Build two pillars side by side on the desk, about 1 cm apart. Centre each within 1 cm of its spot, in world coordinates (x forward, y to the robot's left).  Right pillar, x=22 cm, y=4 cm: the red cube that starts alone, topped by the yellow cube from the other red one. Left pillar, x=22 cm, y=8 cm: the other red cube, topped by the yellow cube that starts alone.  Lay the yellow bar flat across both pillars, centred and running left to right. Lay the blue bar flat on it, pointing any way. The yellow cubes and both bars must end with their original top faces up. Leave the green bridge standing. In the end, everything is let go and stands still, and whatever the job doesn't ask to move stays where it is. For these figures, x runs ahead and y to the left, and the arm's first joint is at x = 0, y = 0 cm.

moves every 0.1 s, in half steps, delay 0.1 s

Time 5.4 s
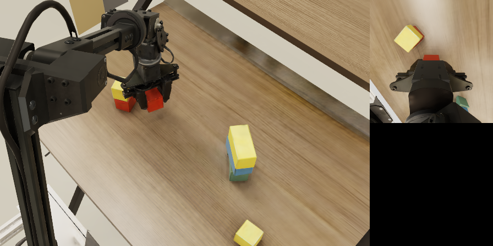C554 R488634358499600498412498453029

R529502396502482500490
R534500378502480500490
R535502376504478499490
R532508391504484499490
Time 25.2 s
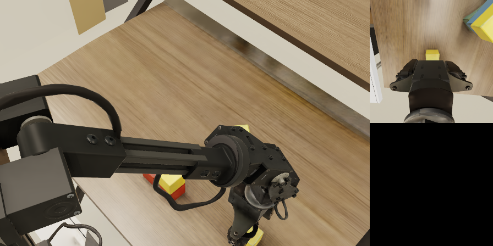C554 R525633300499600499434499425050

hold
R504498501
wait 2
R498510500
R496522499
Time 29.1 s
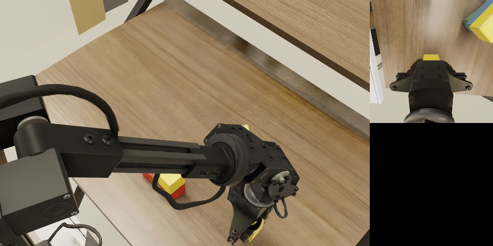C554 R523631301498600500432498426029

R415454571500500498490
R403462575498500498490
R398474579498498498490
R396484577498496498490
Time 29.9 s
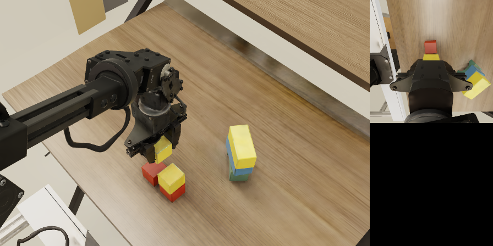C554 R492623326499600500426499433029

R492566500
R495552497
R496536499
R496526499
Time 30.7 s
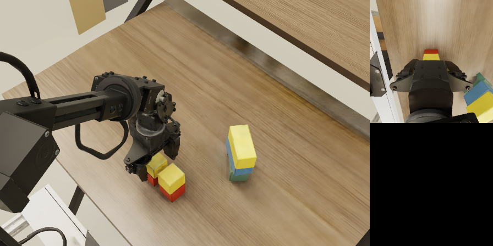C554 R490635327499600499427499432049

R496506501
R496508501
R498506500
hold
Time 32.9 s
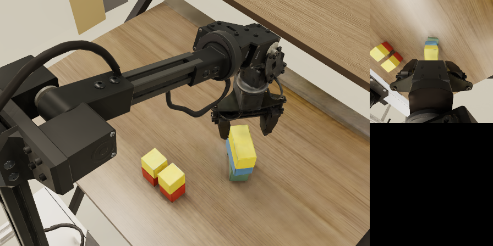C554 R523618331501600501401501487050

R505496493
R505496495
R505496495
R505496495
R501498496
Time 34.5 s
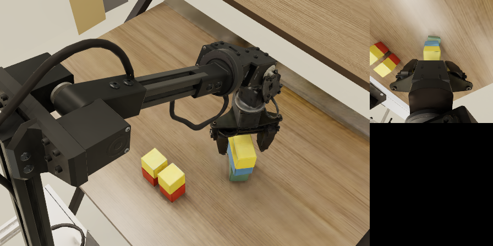C554 R523626330499600499401499488050

R498510502502500500460
R498508502502500500460
R498506500502500500474
R498506500502500502482
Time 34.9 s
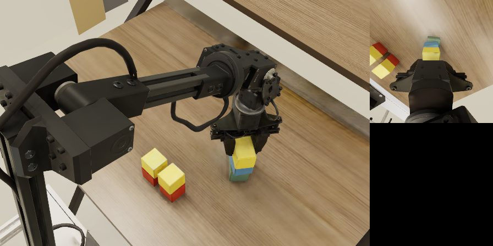C554 R524627330499600499401499488029

R498504502502500500482
R498506502502500500482
R503492505
R506480509
R506464507
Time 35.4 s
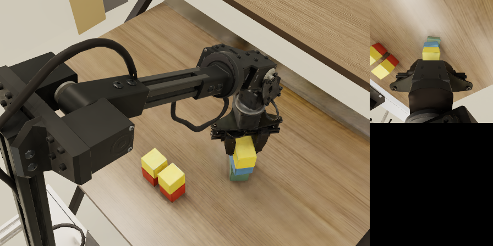C554 R524627330500600499401500488029

R503454504
R498460498
R495468497
R498474498
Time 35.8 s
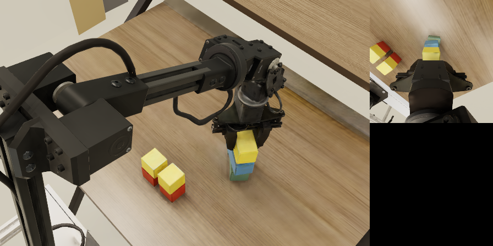C554 R523623330498600498401497488029

R500482500
R500488502
R500488502
R500488500
R500488502
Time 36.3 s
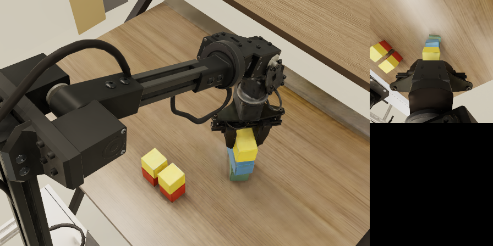C554 R523622330498600498401498488029

R500492502
R500494500
hold
hold
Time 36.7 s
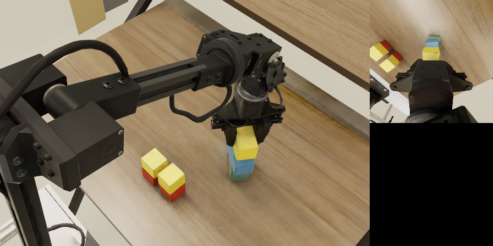C554 R523621330498600498401498488029

hold
hold
R483502497500494500490
R466502493500486500490
R436504489500466500490
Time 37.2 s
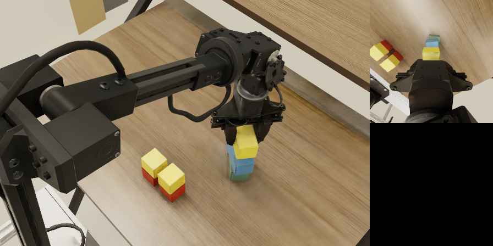C554 R522620329499600499401498488029

R413506486500448500490
R401506488500436500490
R399506486502432498490
R410514488502444498490
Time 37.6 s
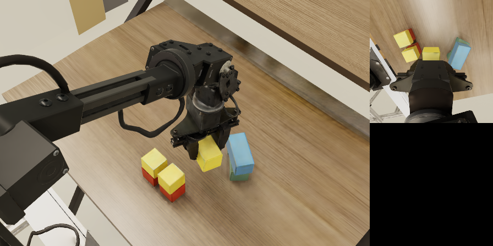C554 R506621325497600497411496454029

R423522492502454498490
R454530495502470498490
R477534499500484500490
R492528502500492500490
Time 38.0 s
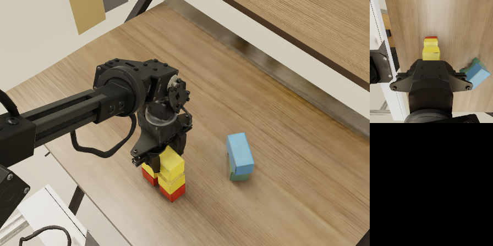C554 R494625323498600498425497434029

R496524499
R496516499498496498522
R496512499498496500522
R496510501500496500516
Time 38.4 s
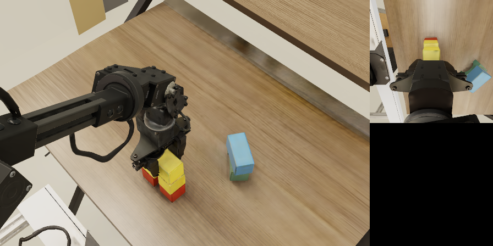C554 R494627323499600499426499433041

R496510499
R496510499
R496508499
R498506500
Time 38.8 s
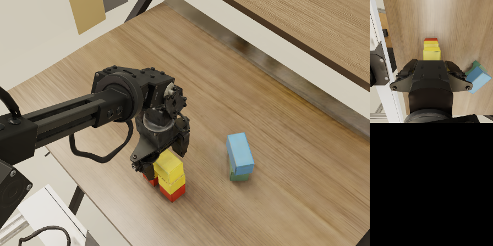C554 R494627324500600499427499432049

hold
hold
hold
hold
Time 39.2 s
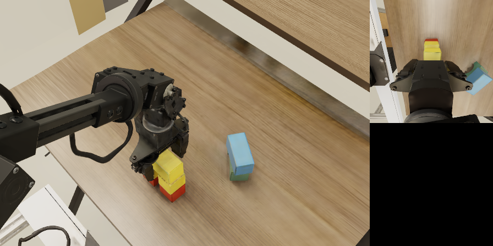C554 R494628324499600499427499432049

R506482507
R509464514
R519438514500514500500
R529418510502526500500
R560438512504540497500
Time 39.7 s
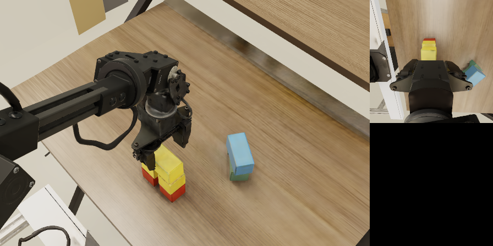C554 R495621326498600497425496433049

R587464514505550497500
R601498514502556498500
R602526511498558500500
R590542512500548502500
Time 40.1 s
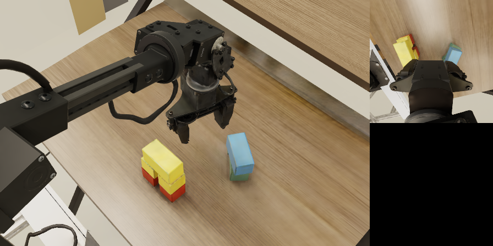C554 R510615330500600501408501460049

R580546512500540502500
R552540505500528502500
R533532501500518500500
R516514499500510500500
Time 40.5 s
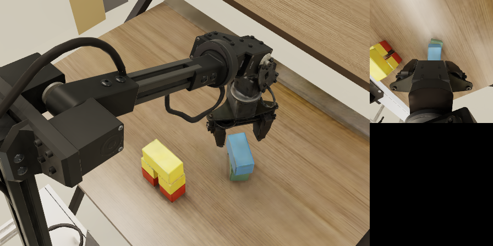C554 R522624332500600500402500481049

R510502500502506500500
R508496500504506499500
R508496498
R508496498
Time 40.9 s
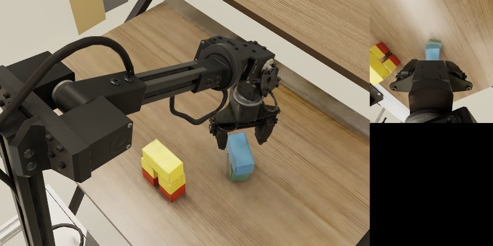C554 R523625332499600500402499482049

R508496498
R506496499
hold
hold
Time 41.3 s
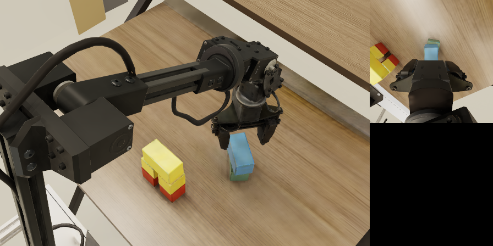C554 R524625332499600500401500484049

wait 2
R495512497498498500500
R492526493
R490538492
R488548492495496503500
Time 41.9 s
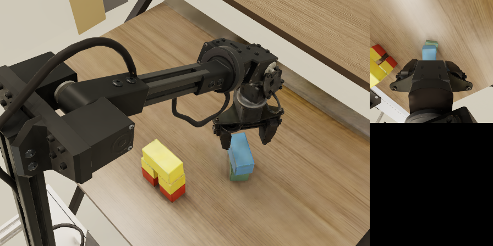C554 R524627332501600502401502484049

R491542494495496505500
R493534497
R496524499
R496518499
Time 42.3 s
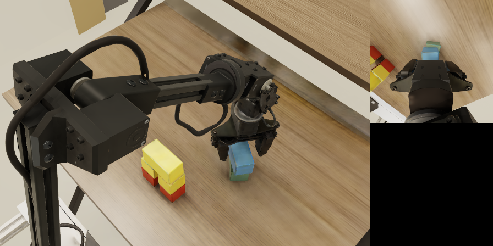C554 R524633332500600501401500485049

R494510499498498502460
R493506497498498500461
R493504497498498500474
R494506499498498502481
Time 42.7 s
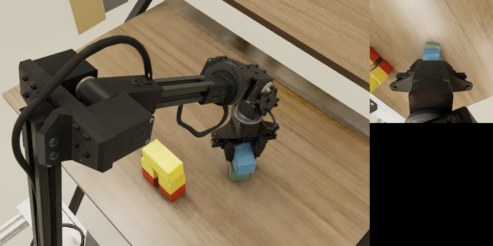C554 R524635332500600501401500485030

R495504497498498500481
R493504497498498500481
R500492502
R508478507
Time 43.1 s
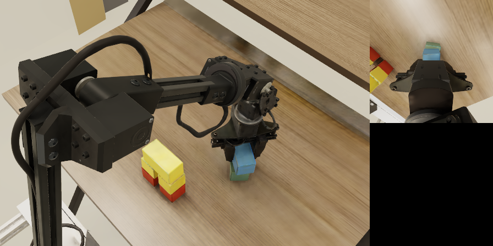C554 R524635332500600501401500485030

R508464507
R503452505
R500458500
R500464498
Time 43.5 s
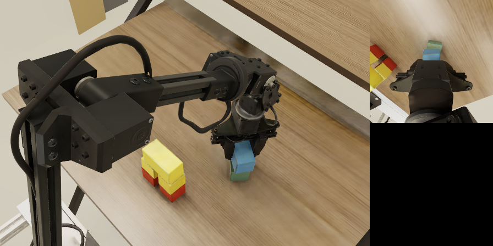C554 R524632331497600498401496485030

R500472500
R502482502
R502486502
R502488502
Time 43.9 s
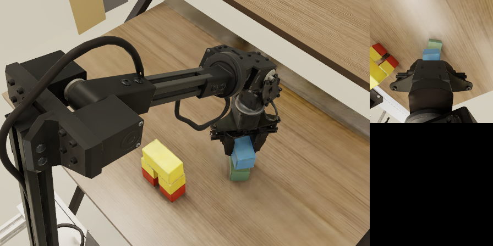C554 R523629331497600499401497485030

R502488502
R502488502
R502490502
R500494502
hold
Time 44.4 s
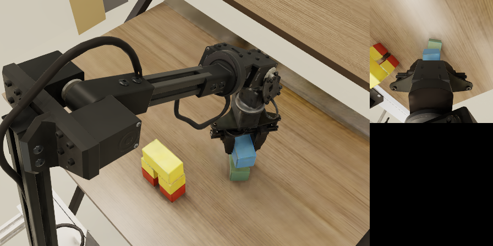C554 R523628331498600499401497485030

hold
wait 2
R489484498500494500490
R481470496500488500490
R449462488502470500490
